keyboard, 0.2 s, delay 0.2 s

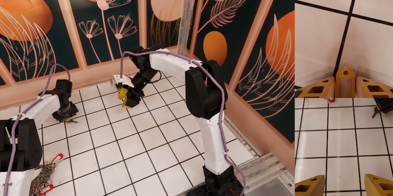R -101 551 526, -64 73 -26, -37 0 93, 43. L -393 706 577, -29 88 37, 79 0 62, 21. Camera 719, 0 71 70, 100 0 0

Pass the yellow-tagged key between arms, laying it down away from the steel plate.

R> a5 f6 s11 k1 e3 j5 L> d14 r26 s11 i5 e6 x21
